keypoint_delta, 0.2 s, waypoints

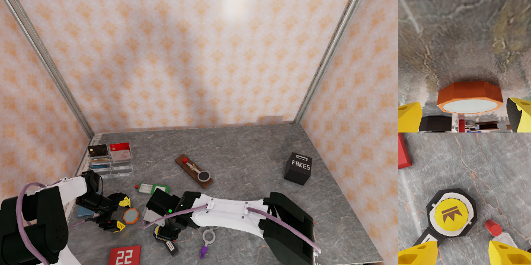R -120 726 245, -36 92 13, 19 -6 98, 43. L -298 774 299, 51 86 -1, 2 0 100, 71. Camera 800, -1 72 69, 100 1 0

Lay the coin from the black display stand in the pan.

R486495505517502476498509470 L498472500500501501499499492
